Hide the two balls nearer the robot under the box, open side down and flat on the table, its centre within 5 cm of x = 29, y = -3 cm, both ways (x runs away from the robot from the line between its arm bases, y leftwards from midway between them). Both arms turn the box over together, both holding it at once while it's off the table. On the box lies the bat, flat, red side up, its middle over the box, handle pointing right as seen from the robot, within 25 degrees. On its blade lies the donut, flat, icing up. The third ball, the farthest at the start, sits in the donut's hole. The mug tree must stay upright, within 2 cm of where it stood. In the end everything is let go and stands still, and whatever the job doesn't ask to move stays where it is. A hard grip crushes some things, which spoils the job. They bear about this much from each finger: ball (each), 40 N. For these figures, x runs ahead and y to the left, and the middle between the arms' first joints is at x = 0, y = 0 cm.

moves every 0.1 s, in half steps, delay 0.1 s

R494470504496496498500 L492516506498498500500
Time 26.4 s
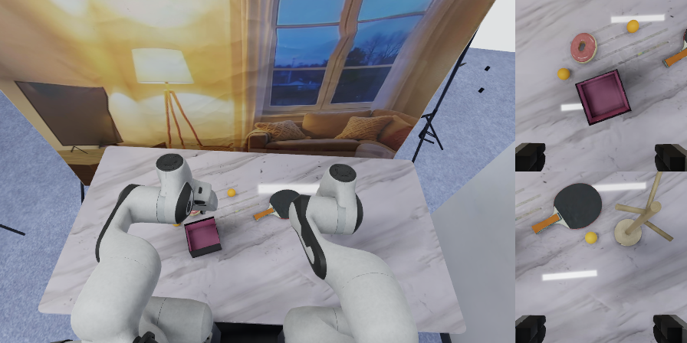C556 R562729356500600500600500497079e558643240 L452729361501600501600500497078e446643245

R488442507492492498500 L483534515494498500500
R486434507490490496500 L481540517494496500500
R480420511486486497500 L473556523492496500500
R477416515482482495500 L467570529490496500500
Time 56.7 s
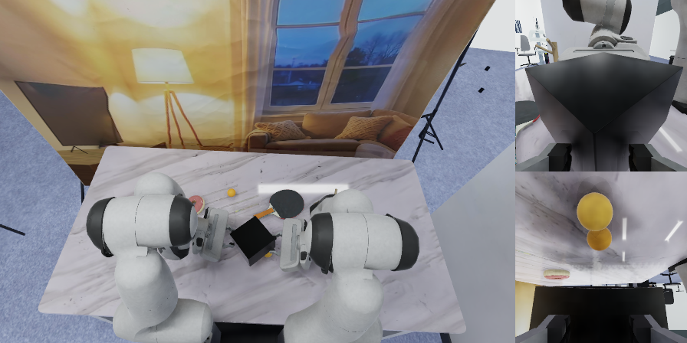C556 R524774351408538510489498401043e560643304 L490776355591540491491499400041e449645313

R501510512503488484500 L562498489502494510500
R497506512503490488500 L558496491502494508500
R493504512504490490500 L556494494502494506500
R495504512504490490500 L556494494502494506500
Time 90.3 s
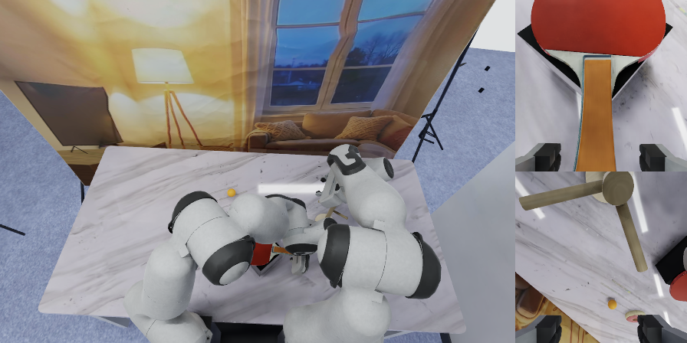C556 R569746399443579523462500408055e565640294 L545783348469595507514497599056e482652309

L454416510493504488500
L433418517491504484500
L409432522491504482500
L401448522491504478500
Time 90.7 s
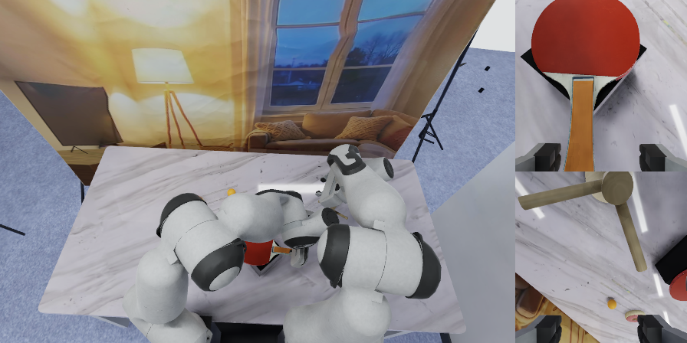C556 R569746399443579523462500408055e565640294 L541773353473596506516498599056e476647305

L397460521491504476500
L418474508493504480500
R478508499 L418480510495504480500
R456518500 L420482512495504480500
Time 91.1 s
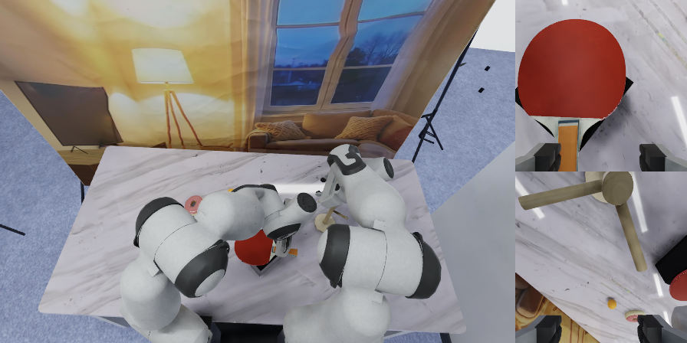C556 R569745399443579523462500408055e564640294 L530769359480598503517500598056e469643301

R436526501 L413484518495506476500
R440526501 L426484511495504480500
R428536501 L423486515497504480500
R420542502504506500500 L423488515497504480500
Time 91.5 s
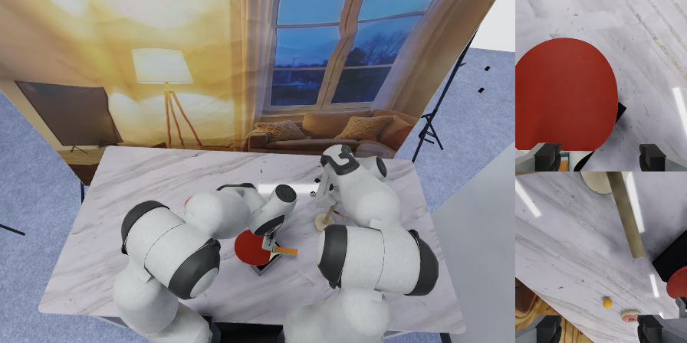C556 R563747399443579520465499406055e563640294 L520769363488599500520502598056e464642299

R408548502504508500500 L417490520497504478500
R422542499504506500500 L427490513497502482500
R422542499504506498500 L423494515499502480500
R422542499504506500500 L425494517499504480500
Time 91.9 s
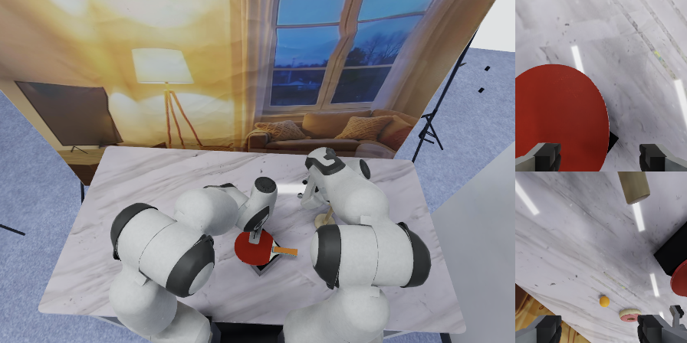C556 R551752400443579521464499407055e561640297 L510770369495600498521503598056e461641298

R414546500504506500500 L419496522499504478500
R428542497504506500500 L431496515499504482500
R426544497504504498500 L427496517499502480500
R426546497504504498500 L427498519499504480500
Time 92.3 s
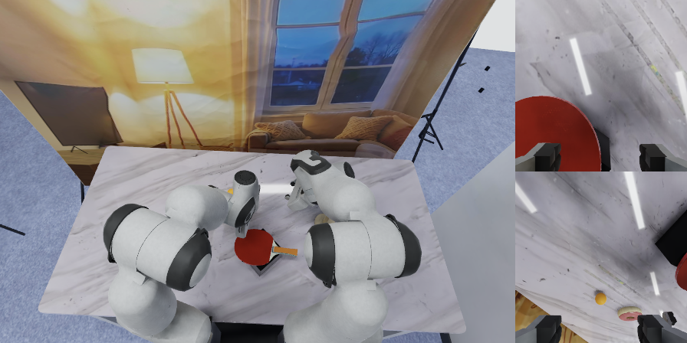C556 R538757400442579521464498407055e558642300 L498771374504600495524504597056e459641300

R418548498504504498500 L421502524499504478500
R432542499506504498500 L433502519499502482500
R430544501506504498500 L433506519499502482500
R426544505506504498500 L433512521497504480500
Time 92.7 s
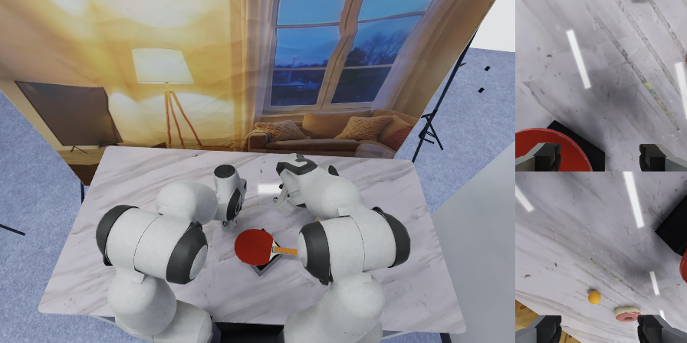C556 R528761399442579520464497407055e555643303 L489771379511599494526503597056e456641301

R418548508506504498500 L429516527495504478500
R430542509506504496500 L441514525495504482500
R428544509506504496500 L439514533495502482500
R424546509506504496500 L442514537495504480500
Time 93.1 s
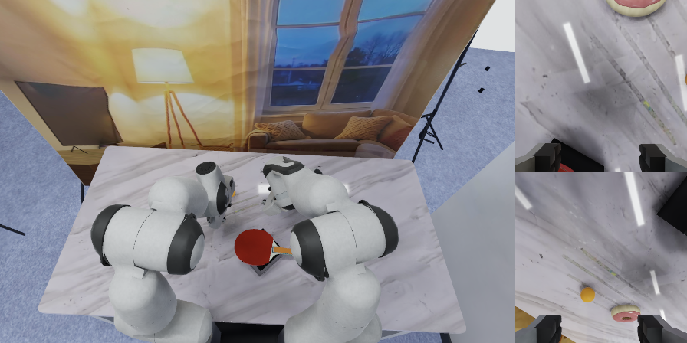C556 R517765399442579521463498407055e552645307 L478773383518598492528503596056e454642304

R418548508506504498500 L436514541495504476500
R432544507504504498500 L447514534495504480500
R430546507504504496500 L444516537495502480500
R426548507504504496500 L444518539495502478500
